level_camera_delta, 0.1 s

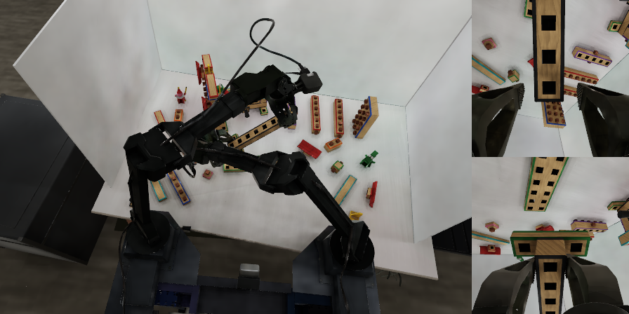R 0 791 501, 68 65 34, -32 -15 94, 31. L 148 672 535, 26 94 23, -31 -14 94, 55. Camera 996, 1 87 50, 100 -1 0

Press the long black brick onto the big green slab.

R500500500500500500469 L497502503501500499501
